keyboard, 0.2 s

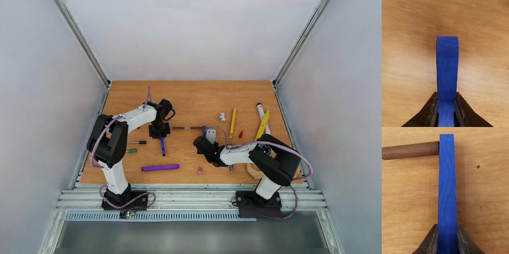R 75 834 392, -10 70 70, 99 14 1, 14. L -157 811 411, -2 100 -3, 98 2 20, 14. Camera 858, 0 86 51, 100 0 0

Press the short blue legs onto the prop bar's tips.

R> x14 L> a2 f5 w7 e4 x14
